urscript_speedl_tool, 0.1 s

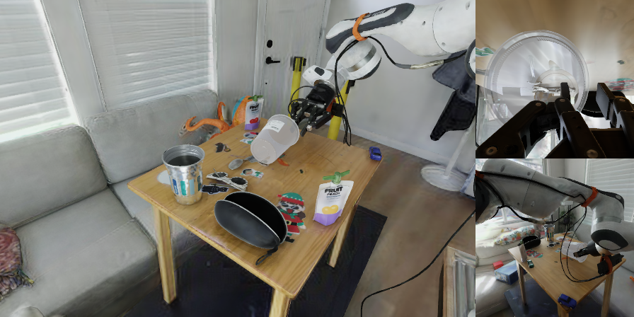R 195 369 770, -56 59 -58, 73 2 -69, 34. Camera 441, 1 53 85, 100 -1 0

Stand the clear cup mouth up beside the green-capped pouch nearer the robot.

speedl(in_tool([0.000, 0.003, 0.039, 0.00, 0.00, 0.00]), a=5)
rq_move(156)
